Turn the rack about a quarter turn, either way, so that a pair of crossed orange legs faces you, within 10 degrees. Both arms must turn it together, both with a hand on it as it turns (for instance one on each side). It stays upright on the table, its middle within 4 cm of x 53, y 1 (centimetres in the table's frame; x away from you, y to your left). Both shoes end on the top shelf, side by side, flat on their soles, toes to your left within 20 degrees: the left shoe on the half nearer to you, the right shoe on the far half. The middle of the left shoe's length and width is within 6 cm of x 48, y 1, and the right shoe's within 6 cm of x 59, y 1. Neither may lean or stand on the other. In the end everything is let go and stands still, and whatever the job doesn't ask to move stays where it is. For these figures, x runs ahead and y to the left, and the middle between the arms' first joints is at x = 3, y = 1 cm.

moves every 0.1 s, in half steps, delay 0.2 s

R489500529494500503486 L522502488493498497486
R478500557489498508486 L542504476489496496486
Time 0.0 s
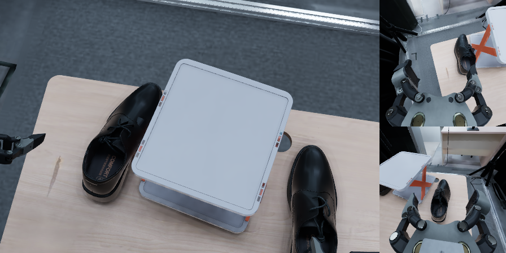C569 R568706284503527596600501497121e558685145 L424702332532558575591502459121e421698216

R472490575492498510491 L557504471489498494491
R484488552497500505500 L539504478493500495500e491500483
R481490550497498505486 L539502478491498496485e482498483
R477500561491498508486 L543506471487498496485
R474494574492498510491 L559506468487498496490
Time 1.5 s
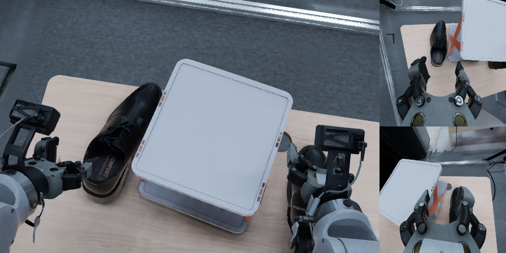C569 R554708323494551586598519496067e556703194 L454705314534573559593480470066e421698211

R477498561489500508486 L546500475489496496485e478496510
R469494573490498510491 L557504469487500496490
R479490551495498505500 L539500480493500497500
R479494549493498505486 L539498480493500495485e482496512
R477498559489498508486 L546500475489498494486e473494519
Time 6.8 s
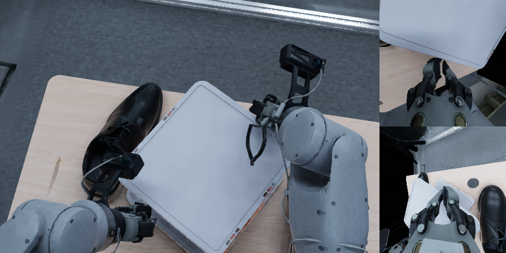C569 R535717344477577560588542480000e552692231 L485725290546586522588459475000e401690224

L496500501
L496502499
L496502499
R505506505488498502500
R510512510474494505500 L498500498
R517516515471494506500 Le481486518
R521518516470494504500 L500500498e476482523
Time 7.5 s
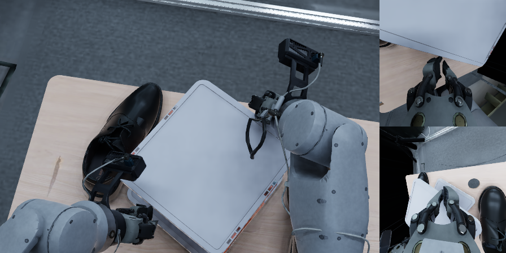C569 R535718346475580555588542480000e553689236 L485725289547586520587458473000e401690225

R514518511476496503500 L500498500
R510516508482498503500 L504498497
R500516498490498502500e517484513 L506498497500500502500
R493512493e516502497 L504500497e480482524
R496508489 L507500507e486484531
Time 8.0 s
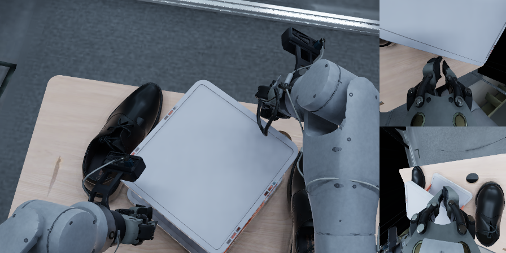C569 R537723348470588536588540475000e556678247 L485724289547586520587459473000e398689226

R493506483 L509500517
R495504474 L500502510498502500500
R495504466498500500500 L490498502500504500500
R494506446496502503500 L475498499500508500500
R493508434e535540448 L469496496500510500500e457468508
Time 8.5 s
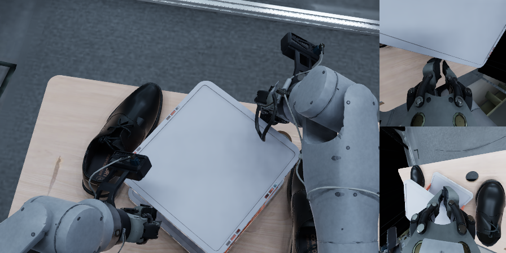C569 R537724345471588537588540474000e558681244 L486725289546587518587459472000e397686231

R495510430496502503500e545538447 L467496498500510500500e456464513
R500510429 L472494503502510502500
R501506433496502501500 L479494506500510500500
R502506436 L482494510500510500500
R501506441496502503500e549514456 L485494519500510500500e479472530
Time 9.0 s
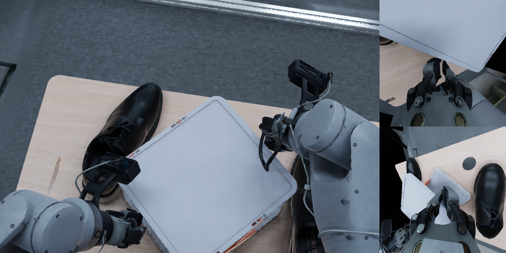C569 R539724332472589537587540469000e566689233 L479725287547587511584459464000e390681232

R503506442e557508458 L490494522500510500500e483470538
R506506448498500500500 L496494531500512500500
R505504454496502501500 L500494531500512500500
R507504462 L505494538500510500500
R510504468496502503500e540494476 L512494540498510498500e510478551
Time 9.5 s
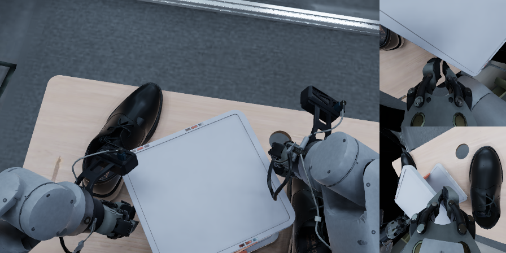C569 R543724320474589538585540465000e575693224 L476725290547588504580460455000e388677238

R510504476496504503500e543490481 L514494550498510498500e514474560
R508504480 L511494559500512500500
R506502491498502502500 L513492565500510500500
R506502497 L515492568498510498500
R505502503498504502500e523488504 L516494572498510498500e535466567
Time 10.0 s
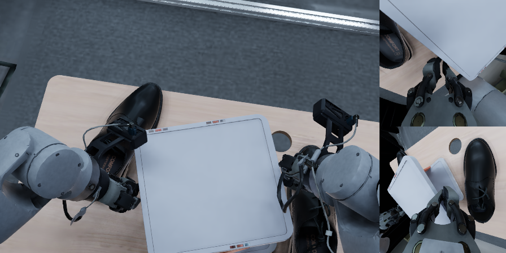C569 R547724315475589537583540462000e581692220 L477725302545589497575460447000e393674249

R503502507e526484509 L516492572498508498500e533458567
R500502502498500498500 L510492553
R499500504 L511492545500504500500
R497500507498502500500 L510494541498506500500
R498500509 L510492543e519466537
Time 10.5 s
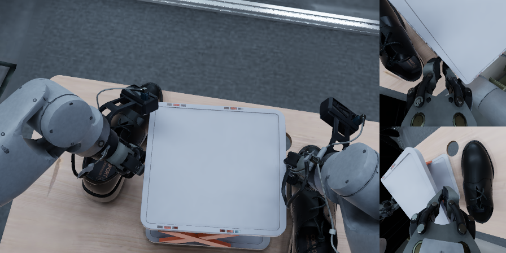C569 R549725316475589537582540459000e585690220 L479725316544589492571460442000e402669262

R493500507e512490508 L507492537500500498500e510462533
R493500503e516488507 L504492530
R496500501 L507492525502500498500
R496500503500500502500 L508494521
R494500503 L506494519500500498500e506474519
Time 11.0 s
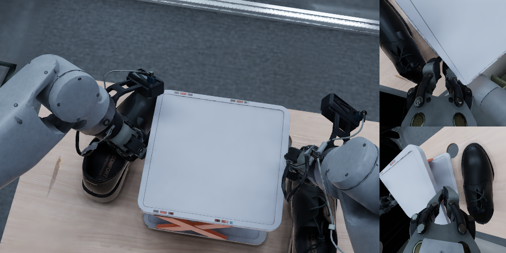C569 R549725318476590537581540457000e586688222 L480725324543590489569460439000e407664268

R494500501 L504494520e504470520
R492502502498500500500e509490506 L502494522
R492500502e512490508 L504494520502500498500
R494500501 L505494513
R494500499 L503494507
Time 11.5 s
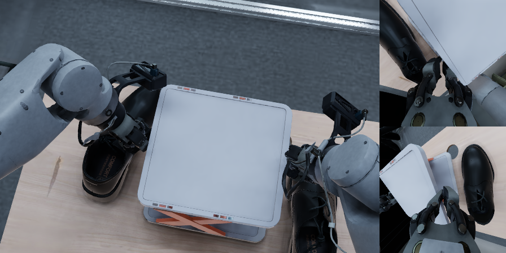C569 R549725319475589537580540456000e587687223 L481725327542590488568460438000e409660271

R493500497 L503494506
R493502497 L503494506
R493500497 L503494506
R493500497 L503494504
R493500497 L503494504
R493500497 L503494504
R515490493500498500514 L483482507498496498514
R534478487500496498506 L461470512498496502506
R539448478504492489520 L456444515497492515520
R530424474506488480515 L463424511494488524515
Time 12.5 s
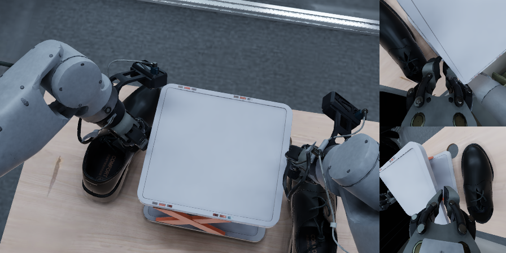C569 R550724318475590536581540457005e590685223 L480724328542590487567460437005e410659273

R526446456507482474540e569446487 L467442510497490527540e497436525
R534480443506480470540e571450468 L458474506497490529539e498440523
R534502453504486477529 L458494506498492523527
R530506454504486479540 L458500506496490523540
R529516441503484475540 L452508505495488527538
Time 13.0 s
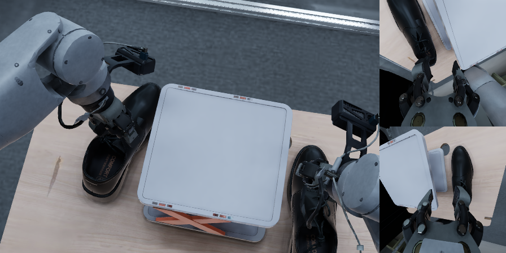C569 R557713308485592537591527470055e602676218 L471713328523596485577473443054e409649277

R524516446502486479528e539466462 L458506504498490523526
R523530453503488483531e533470461 L458520504498490521532
R528542454504488481523 L458534502496490523526e518480511
R523552449501488482514 L458540502496490523516
R514534467500492488500 L473522507499492515500
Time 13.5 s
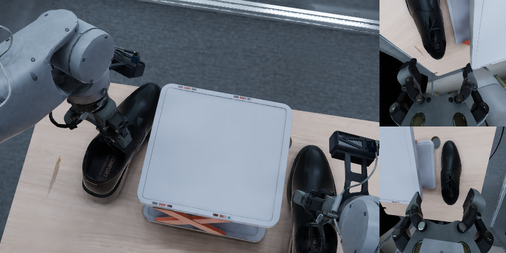C569 R562717297496592540598512482112e610671210 L462717328503598482584487448111e412642279

R510530480498494492500 L479524506500492508500
R509532486501496494500 L483530505501492506500e511488506
R509536484501496496500 L480536504499492506500e511488506
R508530486499498496500 L477526507502494508500
R508524488499498496500 L483518509501494504500
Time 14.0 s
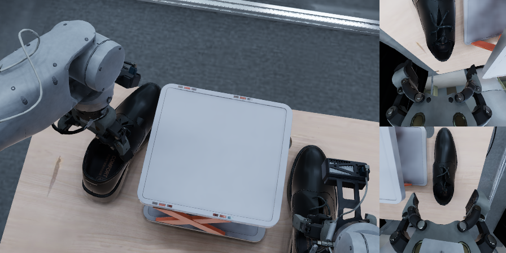C569 R565726290501592540599504488120e612670203 L458725327493598479587495450120e417641281

R507518493 L487516507500494502500
R507518493 L486518503500494502500e507488505
R507516493499500496500e492512489 L486518503501494504500e507484505
R507516493e492514489 L482512510503496506500
R501514496500498498500 L485510509503494504500
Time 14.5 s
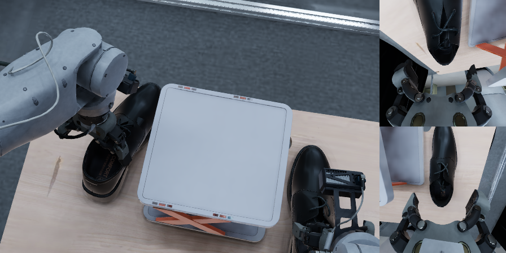C569 R566731288503592540599501490120e612671201 L457730327490597478587498451120e420641282

R502510498 L487508507502494502500
R502504500 L489504506
L491502506e500488502
L491502506e500488502
L488498511
